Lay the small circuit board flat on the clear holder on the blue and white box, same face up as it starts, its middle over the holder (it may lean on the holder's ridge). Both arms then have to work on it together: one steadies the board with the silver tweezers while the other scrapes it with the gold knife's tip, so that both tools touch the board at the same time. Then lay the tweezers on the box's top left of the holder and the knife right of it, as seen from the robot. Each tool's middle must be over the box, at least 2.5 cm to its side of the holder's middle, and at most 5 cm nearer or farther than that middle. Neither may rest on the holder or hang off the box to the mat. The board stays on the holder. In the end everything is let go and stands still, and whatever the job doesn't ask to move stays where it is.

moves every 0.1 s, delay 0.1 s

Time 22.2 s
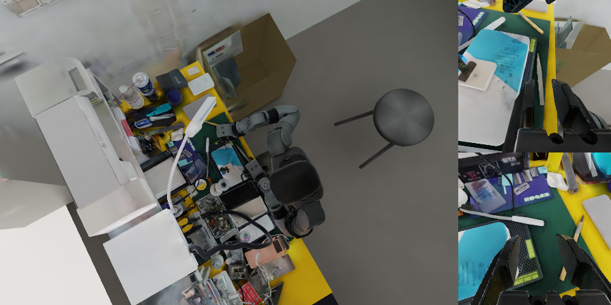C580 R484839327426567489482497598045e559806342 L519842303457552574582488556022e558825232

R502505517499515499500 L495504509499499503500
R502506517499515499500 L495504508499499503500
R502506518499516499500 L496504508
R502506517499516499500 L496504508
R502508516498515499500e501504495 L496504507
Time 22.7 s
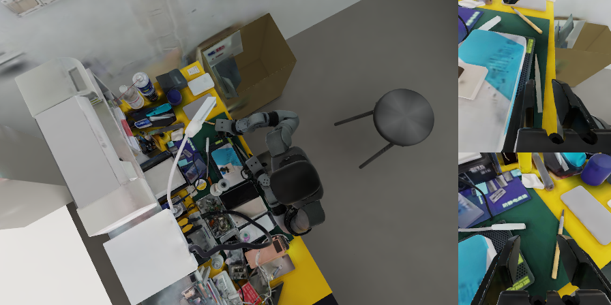C580 R483839334424565505505498600045e559810338 L518844307457552574582490556022e558825235

R502510515499513499500e502502496 L496504505499500502500
R501510514498512499500 L497503505
R502510510498510499500 L497502504
R503511508499507499500 L496501504
R503511508499505499500 L496501504
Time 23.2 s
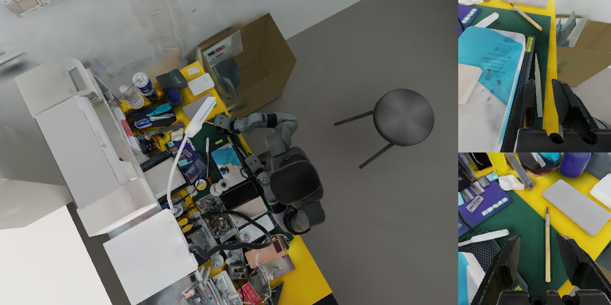C580 R482842340426565518524501597045e558813336 L518847308456553573582491556022e557825236

R502512507500504499500 L497501504
R502512505500503498500 L497501504
R502511504500503499500 L497501504
R503509502 L497500503
R503509501 L498500503
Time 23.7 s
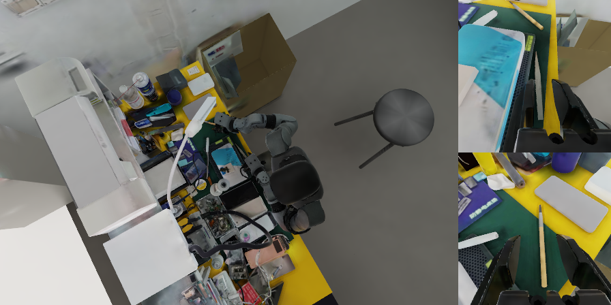C580 R482845343426564522529501596045e558814335 L517848309456553572582491556022e557826236

R503509500 L498499503
R503510501 L498500503
R504510501 L497499503
R504510501 L497499503
R504509500 L498499504
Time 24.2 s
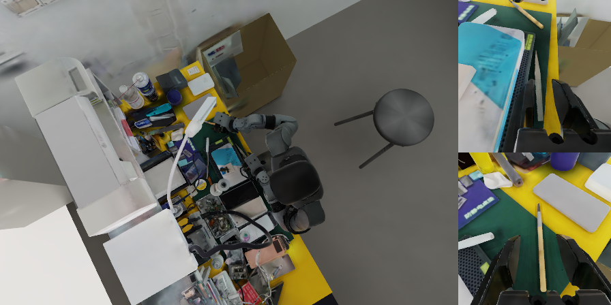C580 R481846344426564522529501596045e558814334 L517849309456553572582491556022e557826237

R504509501 L498499504
R504508500 L498499503
R504508500 L497499503
R504508500 L498499503
R504509500 L498500503
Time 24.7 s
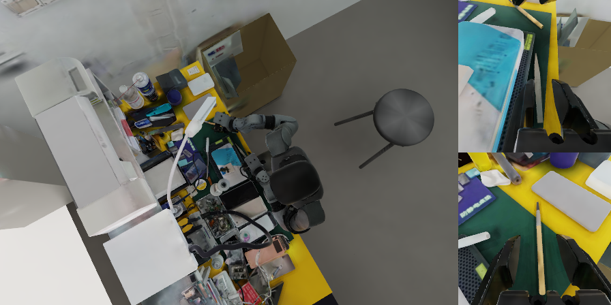C580 R481848344426564522529501596045e558814334 L517850310456553572582491556022e557826237

R504509500 L498500503
R504509501 L497500503
R504509500 L497499503
R504508500 L498499503
R504506499 L498498503
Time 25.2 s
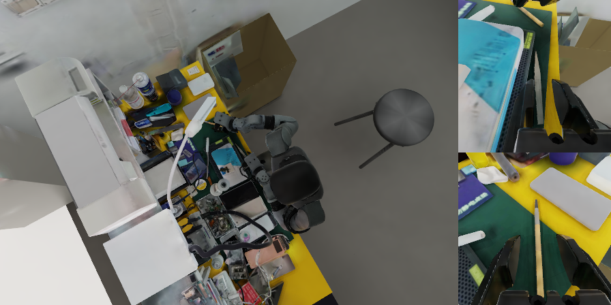C580 R481850345426564522529501596045e558814334 L517851310456553572582491556022e557826237

R504505499 L498498503
R504505498 L498498503
R504505499 L498498502
R504504498 L499498501
R503503499
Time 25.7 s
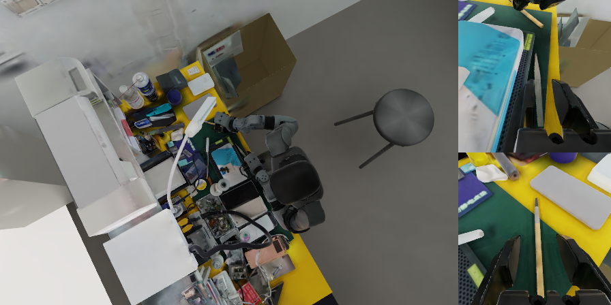C580 R482851345427564522529501596045e559814334 L517850310455552573582492556022e557826238

R502502500
R502501500
hold
hold
hold
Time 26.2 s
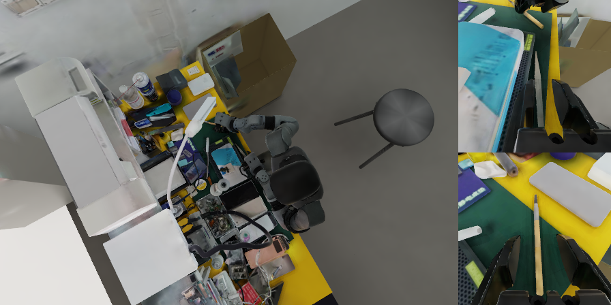C580 R482851345427565522529500596045e559814334 L517850310455552573582492556022e557826238

hold
R499501499500500500480 L500501501
R498502500500500500480 L499503500
R498503500500499500488 L499505500
R498504500 L499507499
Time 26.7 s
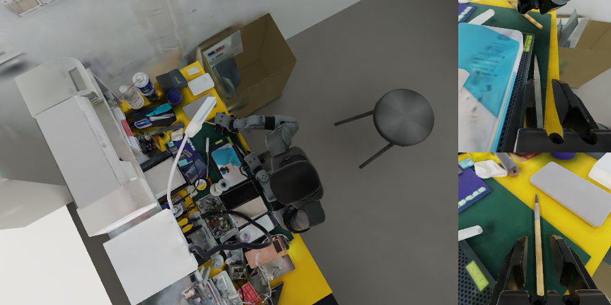C580 R482852345427565522529500596026e559814334 L517850311455552573582492556022e557826238

R497503500 L499507499
R497502501 L499507498
R497502501 L500507498
R497502501 L500506498
R497502500 L500507499
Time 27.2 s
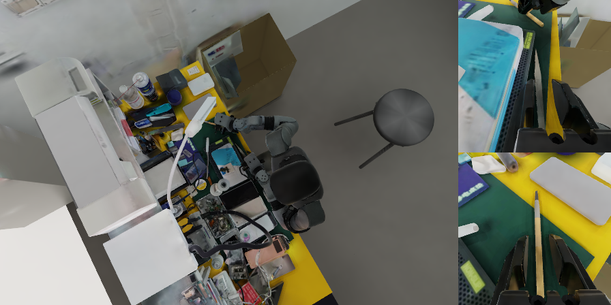C580 R482853345428566521528500596025e559814334 L516852311455551573582492556022e558826238

R498502500 L499507499
R498502500 L499508499
R498503500 L500507499
R498503500 L500506499
R499502500 L500504499
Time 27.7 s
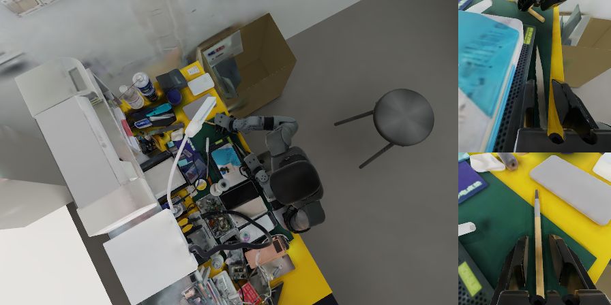C580 R482854345427565521528500596025e558814333 L516854311455551573582492556022e558826238

L500504498
L500504498
L500504498
L500503498
L500503498
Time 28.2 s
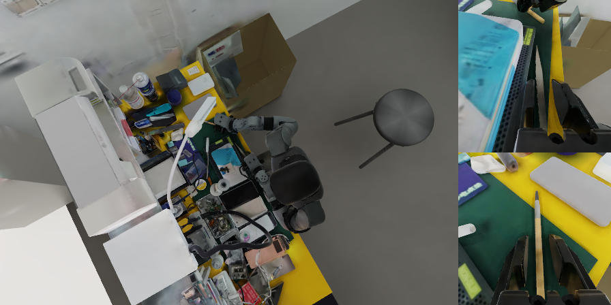C580 R481854345427565521528500596025e558814333 L516854311455551573582492556022e558826238

L500503498
L500503498
L500503498
L500503498
L500503498
L500502499
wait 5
R500501500500500500476 L500501499500500500479
R500500500500500500476 L500501499500500500479
R500500498499499500488 L502501501500501500491
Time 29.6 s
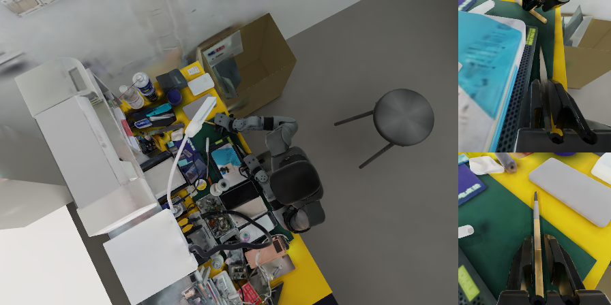C580 R481854345427564522529500596010e558814333 L516854311454551573582492557009e558826238

R500500498499499500494 L502501501500501500493
R500500499499500500494 L502501500500500500493
R500500500500500500494 L501500500500500500493
R500494500 L501494499
R500488499 L501488498
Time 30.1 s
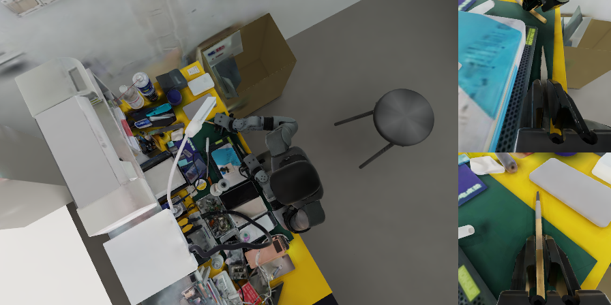C580 R481854345427564522528500596007e558814333 L516854311454551573582492557008e558826238

R500486500 L501486498
R498483503 L498481499
R495479505502501503494 L496477499504500500493
R494476505502501504494 L495472500505501501493
R494480504502501504494 L494474503506500502493
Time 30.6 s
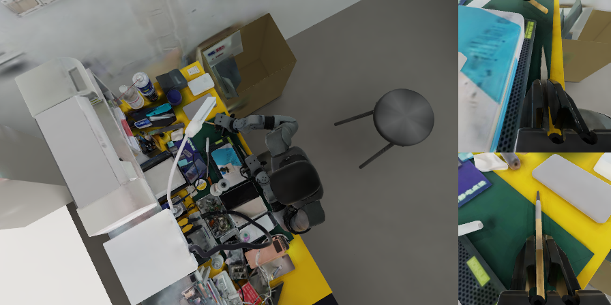C580 R483852344429568520527501596007e558814334 L518853308457556571583493555008e558826236

R494479504502501504494 L494474503506501502493
R494478505502501504494 L493473501507501501493
R493478504502500505494 L493473502507501501493
R493479504501500505494 L494473501507501500493
R494478504501501504494 L494473501506502501493
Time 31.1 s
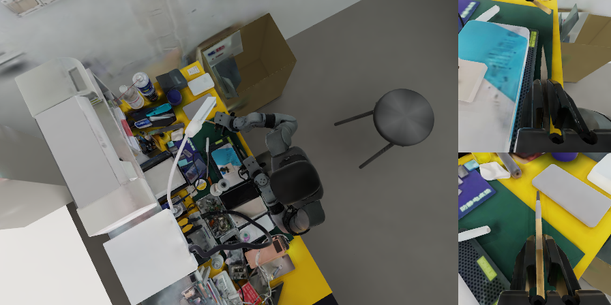C580 R483848344429568520527501596007e558813335 L516848306459556572583491554008e556825235

R494477505502501504494 L494471501507502501493
R494477504502501504494 L495473501506502501493
R494481503502501505494 L495478503506501501493
R494486503502501504494 L496482504506500502493
R494489503502501504494 L496484506506500503493
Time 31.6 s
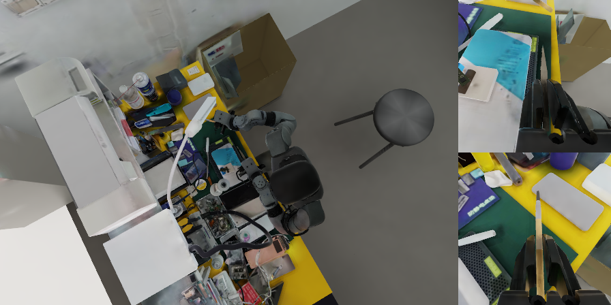C580 R483843344429568520527500596007e557813336 L515843304462556574584488552008e553824234

R494490503501501504494 L496484506506500503493
R494490504501501505494 L496485506506500503493
R494490504501501505494 L496485506506499503493
R494491503501501504494 L497488505504499502493
R497495503 L498492503
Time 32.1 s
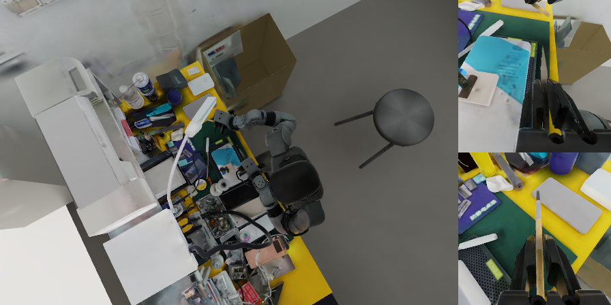C580 R482841344428566520528501596007e557813337 L515841305461553576584487552008e553824234

R499497502 L499496501
hold
hold
hold
hold
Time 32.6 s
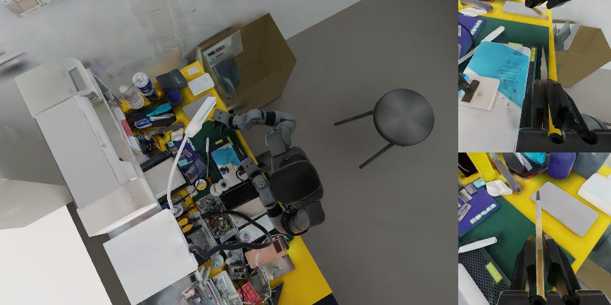C580 R482840345427565521528500596007e557812337 L515839305461552576584487552008e553824234

R502500494501493499494 L498500495500499499493
R504499488502486497494 L497499491500497498493
R504498487502485498494 L497499491500497498493
R504499486502484497494 L498498490500496498493
R505499485501483497494 L498499488499495497493
R504499487502485498494 L499499490500496497493
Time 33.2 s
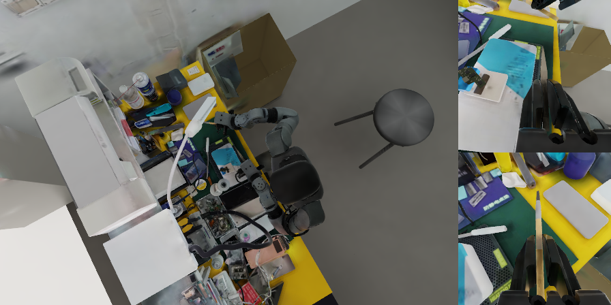C580 R483839341427567508510498599007e559808341 L513839302459553574582486556008e554824233

R505499487501485498494 L498499490500496497493
R505499486502484497494 L497499488500495497493
R504498488502486497494 L498499489500495497493
R505499487502485497494 L498500488500495497493
R506499487501484497494 L497500486499495496493
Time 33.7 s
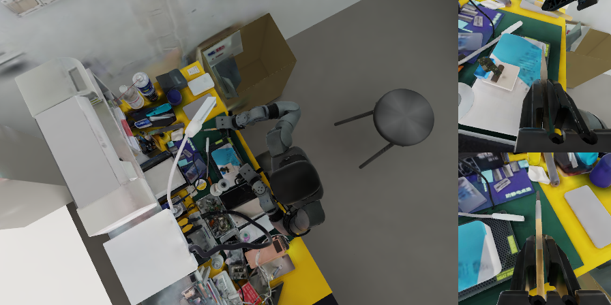C580 R485838335429570493486497599007e559802346 L512838297455554571577483561008e555824232

R505499490502486498494 L498500488499496497493
R504499489502486498494 L498499489500496497493
R505499487502484497494 L499499490500496497493
R505499490502486498494 L499500490500496497493
R506499490502486498494 L499500491500496497493
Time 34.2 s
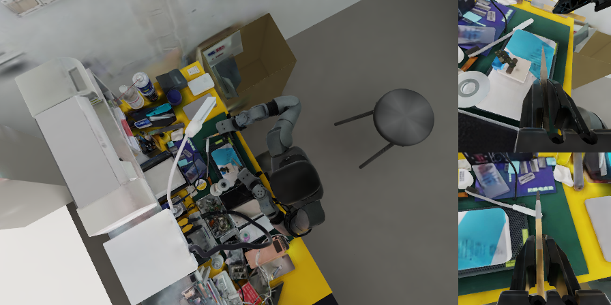C580 R488837329436573478463496593007e558796349 L511837292453557568572481567008e556824232

R506499488502484497494 L499500491500496497493
R504499490502485498494e493484508 L499501492500497497493
R505499490502486498494 L499500492500497497493
R505499490502485497494 L499500491500497497493
R504499492502487498494 L500500492500497498493
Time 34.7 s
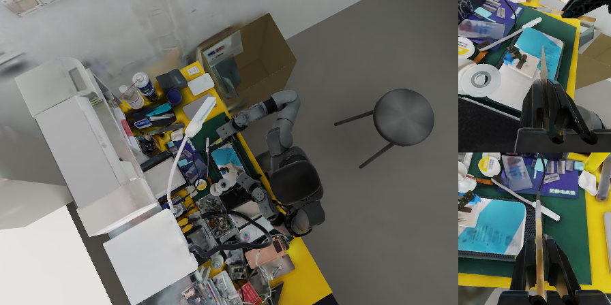C580 R490836323445576465442496582007e556790353 L510837288451558565568479570008e557824232

R504500492502487498494 L500500494500498498493
R505500493502487497494 L500501494500498498493e499497493
R504500492502486497494 L500501495500498498493e498497491
R504500494502488497494 L500500496500498498493
R503500495502489498494 L501501499501499497493
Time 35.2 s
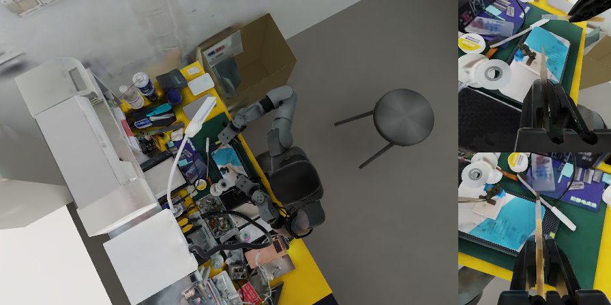C580 R493835318457578455425498566007e551786355 L509836285449559562565479573008e557824230

R503500495502489498494 L500502497500499497493
R503501496502491499494 L499502496
R502501497502492499494 L500502496499498498493
R502500497502493499494 L500502497e499497492
R501500497502493499494 L500502497e498496491
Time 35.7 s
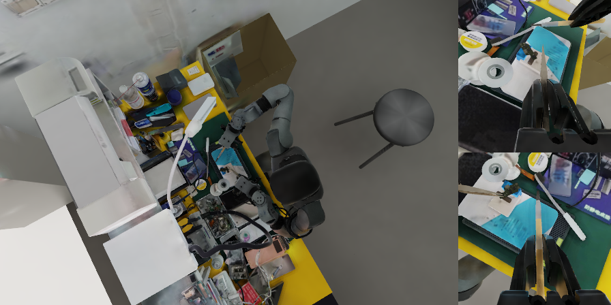C580 R495835314468580450415499553007e548784355 L509836284449560561563478574008e557824229

R500500498501494499494 L501502498
R500500498501494499494e492493501 L501502500501499498493
R499500499501495499494e492493501 L501502499
R498500499501496500494 L500502499
R499500499500498499494 L500502499
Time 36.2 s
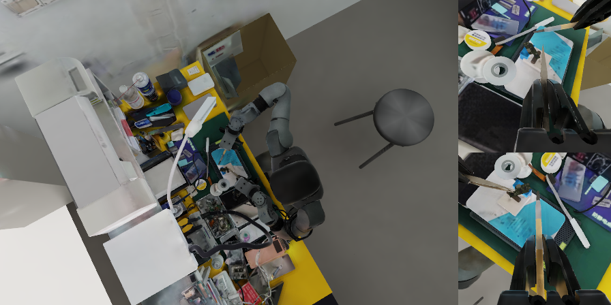C580 R496835312475582448410499543007e544781356 L508836283448560560562478576008e556823227

R499500499500497500494 L500502498
R499500499501496499494 L500502497500499498493
R499500499501496500494 L500503497
R499500499501496500494 L500503497e499497494
R499500500501497500494 L500503497500499498493e499497494
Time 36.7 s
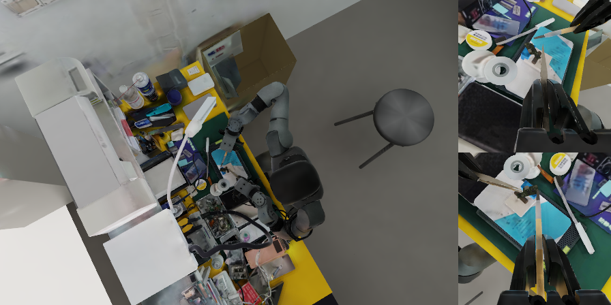C580 R497834310480582446407501536007e542780356 L508835282448560560561477576008e556823227

R498500499501496500494 L500502498
R498500500501496500494 L501502500500499498493
R498500500501496500494 L500503498
R497500501 L500502499
R496500502 L500503499
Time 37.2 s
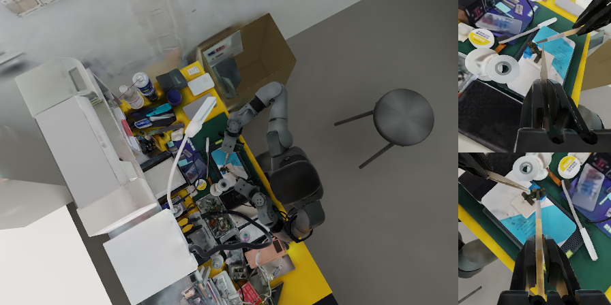C580 R498834309485582445404502529007e541779356 L508835281447561559560477577008e556822226

R496501503 L500503499
R496501504 L500502499
R496501504
R496501504
R497500503
